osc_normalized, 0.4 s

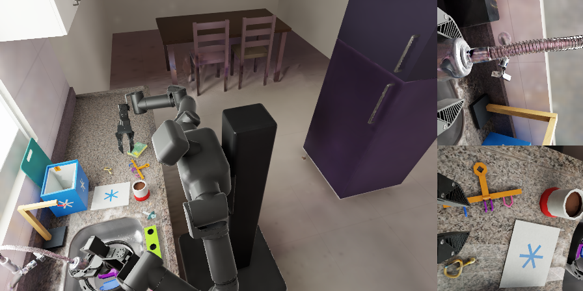R 330 -474 113, 12 50 -86, 98 9 19, 37. L 496 156 184, 85 -37 -37, -40 -91 0, 75. Camera 96 690 1164, -19 -70 -69, -96 26 0

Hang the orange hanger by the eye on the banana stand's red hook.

[-0.026, -0.068, -0.104, -0.071, 0.046, 0.123, 0.34, 0.001, -0.001, -0.001, -0.001, 0.000, 0.001, -0.35]
